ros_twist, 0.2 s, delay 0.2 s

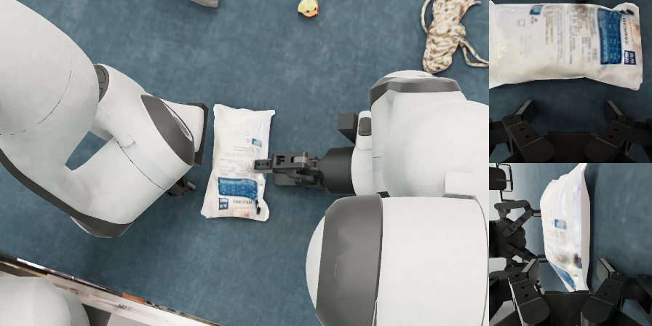R 357 -11 43, -18 85 -50, 10 -49 -87, 70. L 343 124 11, 7 -32 -95, -98 -21 0, 85. Camera 125 -43 1022, 23 8 -97, 32 -95 0

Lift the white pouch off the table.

right_twist: {linear: {x: -0.008, y: 0.036, z: 0.004}, angular: {x: -0.07, y: -0.03, z: 0.02}}
right_gripper: {position: 0.070}
left_twist: {linear: {x: 0.004, y: -0.024, z: -0.025}, angular: {x: 0.00, y: 0.00, z: 0.00}}
left_gripper: {position: 0.085}
